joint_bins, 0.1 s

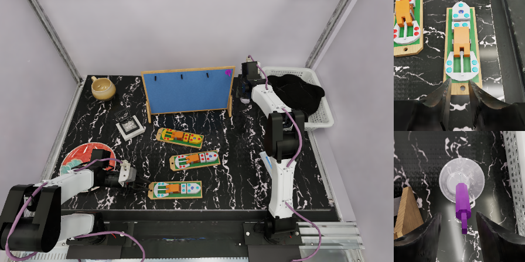R joints 7 132 111 -26 15 9, 583 -272 93, 68 -18 -71, -17 -98 9, 45. L joints -3 75 20 -22 72 77, 162 147 58, 3 -95 -30, -100 -2 -2, 22. Camera -124 -21 889, 54 -2 -84, 0 -100 2

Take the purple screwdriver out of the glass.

128 129 129 128 128 127 135 128 128 128 128 128 128 67
